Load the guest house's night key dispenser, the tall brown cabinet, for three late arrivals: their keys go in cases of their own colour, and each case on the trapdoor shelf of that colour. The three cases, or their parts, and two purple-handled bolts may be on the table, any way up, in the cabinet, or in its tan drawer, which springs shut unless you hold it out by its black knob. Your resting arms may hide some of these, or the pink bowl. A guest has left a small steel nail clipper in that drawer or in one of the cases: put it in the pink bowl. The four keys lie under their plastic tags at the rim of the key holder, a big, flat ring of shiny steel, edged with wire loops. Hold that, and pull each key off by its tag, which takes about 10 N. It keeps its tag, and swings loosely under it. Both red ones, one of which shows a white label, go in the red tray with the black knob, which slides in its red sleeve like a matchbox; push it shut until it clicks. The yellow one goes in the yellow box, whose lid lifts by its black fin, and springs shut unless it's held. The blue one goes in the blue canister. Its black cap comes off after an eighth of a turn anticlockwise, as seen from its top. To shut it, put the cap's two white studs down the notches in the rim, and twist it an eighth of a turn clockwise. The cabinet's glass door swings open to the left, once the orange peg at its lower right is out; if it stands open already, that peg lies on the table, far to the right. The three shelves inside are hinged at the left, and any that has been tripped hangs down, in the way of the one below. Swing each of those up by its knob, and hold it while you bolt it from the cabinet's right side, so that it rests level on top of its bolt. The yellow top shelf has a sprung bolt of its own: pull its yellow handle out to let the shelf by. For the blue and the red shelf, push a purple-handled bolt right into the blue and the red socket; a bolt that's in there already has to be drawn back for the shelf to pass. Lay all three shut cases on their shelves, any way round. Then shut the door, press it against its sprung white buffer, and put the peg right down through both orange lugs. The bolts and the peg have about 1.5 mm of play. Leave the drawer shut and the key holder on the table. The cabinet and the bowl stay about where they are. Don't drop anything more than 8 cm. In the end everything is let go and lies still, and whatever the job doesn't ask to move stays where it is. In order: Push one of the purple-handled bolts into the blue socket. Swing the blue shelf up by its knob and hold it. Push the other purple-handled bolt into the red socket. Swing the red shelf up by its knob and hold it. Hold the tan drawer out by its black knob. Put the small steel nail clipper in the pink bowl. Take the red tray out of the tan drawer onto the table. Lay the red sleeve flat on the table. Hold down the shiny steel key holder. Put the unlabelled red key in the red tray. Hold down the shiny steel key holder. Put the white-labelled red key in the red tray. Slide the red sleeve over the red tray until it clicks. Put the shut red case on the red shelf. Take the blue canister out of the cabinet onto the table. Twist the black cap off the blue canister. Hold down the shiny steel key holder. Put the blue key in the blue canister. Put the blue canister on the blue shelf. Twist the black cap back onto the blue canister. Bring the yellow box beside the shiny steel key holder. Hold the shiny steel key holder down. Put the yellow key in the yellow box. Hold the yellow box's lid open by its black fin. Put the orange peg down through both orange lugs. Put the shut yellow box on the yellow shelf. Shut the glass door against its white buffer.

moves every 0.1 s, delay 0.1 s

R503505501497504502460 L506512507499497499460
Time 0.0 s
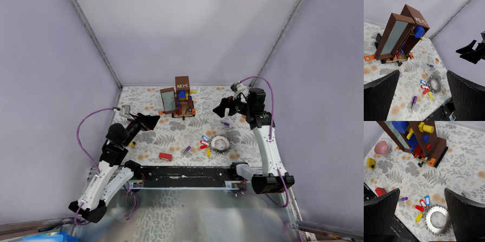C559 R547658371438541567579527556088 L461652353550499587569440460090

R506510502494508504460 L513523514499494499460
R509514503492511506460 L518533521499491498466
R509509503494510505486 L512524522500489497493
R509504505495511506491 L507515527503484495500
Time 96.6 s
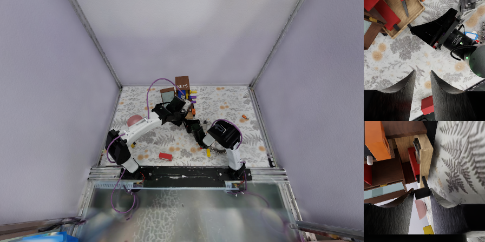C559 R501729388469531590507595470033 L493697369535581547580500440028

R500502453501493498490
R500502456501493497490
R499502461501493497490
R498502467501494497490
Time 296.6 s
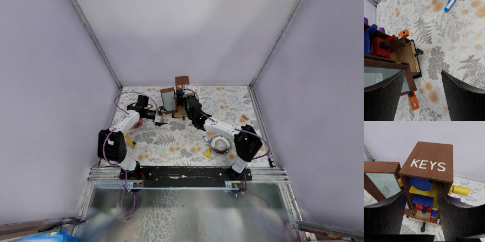C559 R497667403472501596596500528057 L475698377591542505482550415069

R499499507
R496500507
R492500505
R488500504
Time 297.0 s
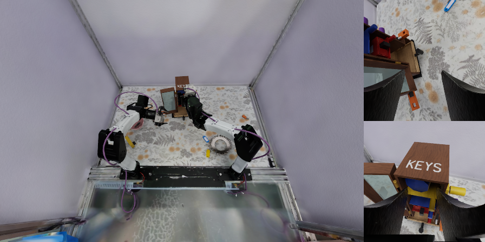C559 R498667404473501596596500527057 L475698377591542505482550415069

R489498503
R487494502
R486491502501499501500
R487491502
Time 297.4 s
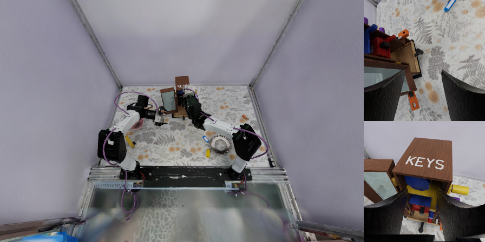C559 R497669405473502596596500527057 L475698377591542505482550415069

R489493501
R490496500
R491496500
R492496503
R492496506
R492495506
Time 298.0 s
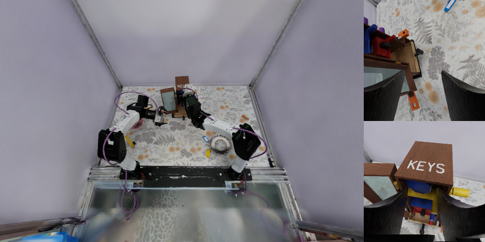C559 R496668406473501596596500527057 L475698377591542505482550415069

R493495508
R494496508
R494496508
R494497509
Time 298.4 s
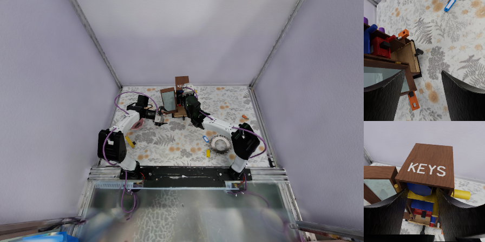C559 R496667407474501597597501526057 L475698377591542505482550415069

R493497509
R493498507
R494498506
R495498506
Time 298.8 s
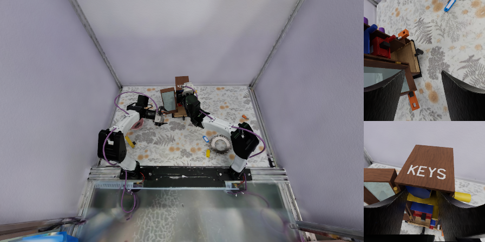C559 R496667408473500596596501527057 L475698377591542505482550415069

R495498506
R495498506
R495498506
R495498506
R500500500500500500500
hold
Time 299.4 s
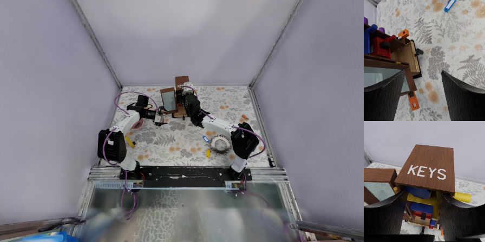C559 R496667408473501596596500527057 L475698377591542505482550415069

R501500499
hold
R501500498
R501500497
R501500496
R501500496
R502500496500500500491
R503500496500500500491
R504500496500500500493
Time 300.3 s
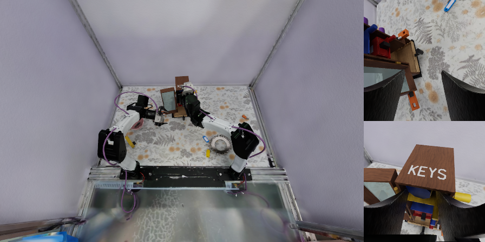C559 R495667408473501596596500527053 L475698377591542505482550415069

R505500497
R505500497
R505500497
R505500497
R505499497
R505499497
R505499497
R505498497
R505498497
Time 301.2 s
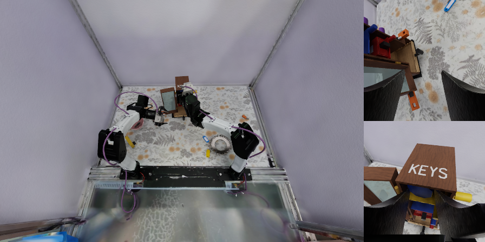C559 R495668407472501596596500528049 L475698377591542505482550415069

R504498497
R504498497
R505498497
R505498497
R505498497
R504498497
R504498497
R504497497
R504496497
R504496497
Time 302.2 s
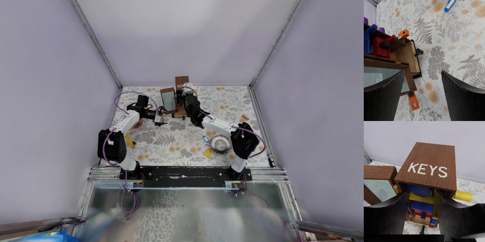C559 R495668407473502596596500527049 L475698377591542505482550415069

R504496497
R504496497
R503495497
R503495497
R501495498
R500497498
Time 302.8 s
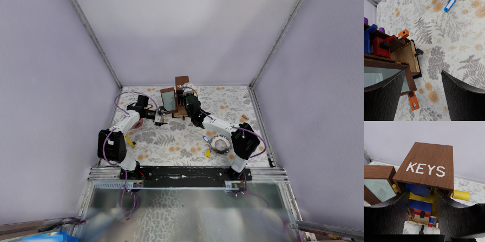C559 R496668407473502596596500527049 L475698377591542505482550415069

R500498499
R500498499
R501494493501505501500
R501490487501511502500
R503491485501517502500
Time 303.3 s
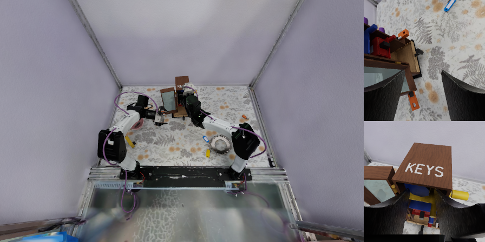C559 R497668407475501597597500525049 L475698377591542505482550415069

R505493486500520501500
R505493491500516501500
R507494498500517501500
R506497501500517501500
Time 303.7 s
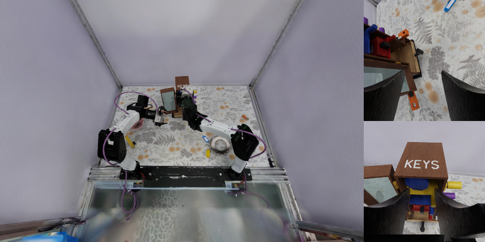C559 R499666403490500599599500510049 L475698377591542505482550415069

R503500504499514500500
R499506505498509499500
R498508506498505498500
R496507505498503498500
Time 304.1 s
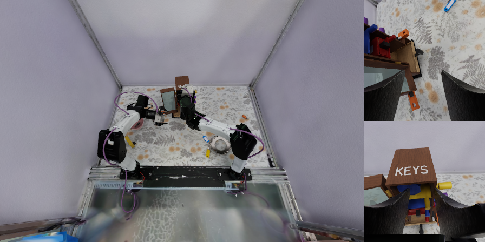C559 R502664404503499600600502497049 L475698377591542505482550415069

R493506503
R492506503
R491506503
R490507502
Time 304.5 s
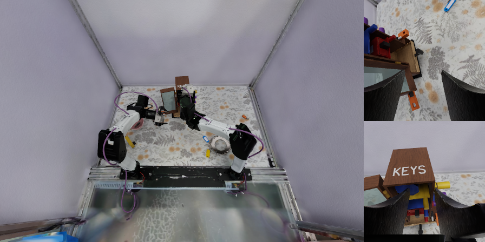C559 R503664404505499600600502495049 L475698377591542505482550415069

R490507502
R490507502
R491506503
R491506503
R492507502
R493506501
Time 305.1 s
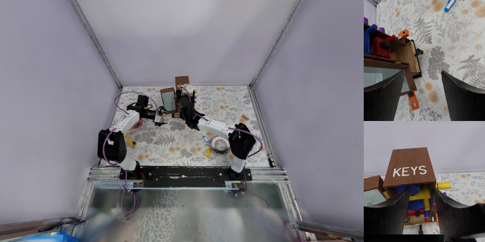C559 R502664404506499600600502495049 L475698377591542505482550415069

R493505501
R493505501
R493505501
R493505501
R494505502
R494505502
R494505501
R494504501
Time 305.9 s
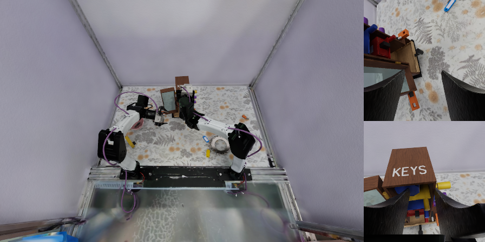C559 R502665405506500600600501494049 L475698377591542505482550415069

R494504501
R494504501
R494504500
R494504500
R495503500
R495503500
R495502500
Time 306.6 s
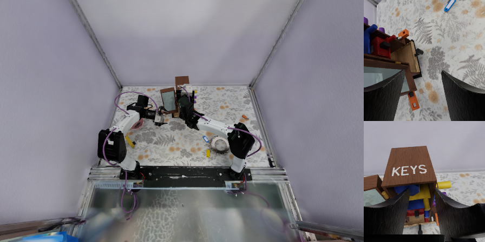C559 R502665405507500600600500493049 L475698377591542505482550415069

R495501500
R495501500
R495501500
R495501501
R496501504
R496501505
R495501506
R495501505
